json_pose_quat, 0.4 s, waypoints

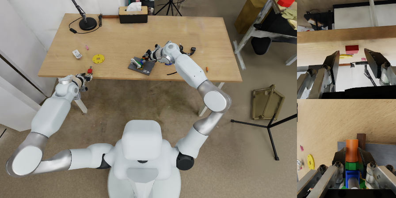R 645 6 45, 50 52 -69, -27 -66 -70, 20. L 523 380 20, 81 -3 -59, 3 100 0, 43. Camera -131 -18 877, 48 -1 -88, 0 -100 1
{"right": {"position": [0.645, 0.006, 0.045], "rotation": [0.342, -0.891, 0.226, -0.193], "gripper": 0.020}, "left": {"position": [0.523, 0.380, 0.020], "rotation": [0.452, 0.015, 0.892, -0.009], "gripper": 0.043}}

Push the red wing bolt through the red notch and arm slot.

{"right": {"position": [0.646, 0.006, 0.045], "gripper": 0.008}, "left": {"position": [0.539, 0.380, 0.008], "rotation": [0.455, 0.013, 0.890, -0.013], "gripper": 0.044}}
